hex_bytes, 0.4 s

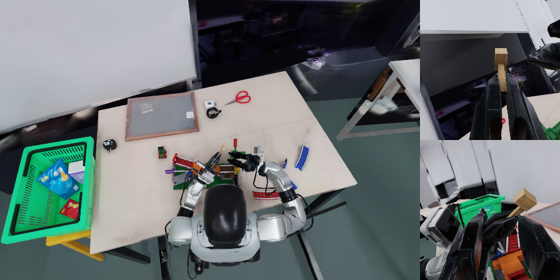R 61 860 430, -94 -23 24, 17 27 95, 33. L 13 876 450, 56 -51 65, 83 38 -42, 5. Camera 1095, -2 86 51, 100 2 0

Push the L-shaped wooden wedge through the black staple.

83A7C47CA8E44222E9A8B800800800800800800FFF
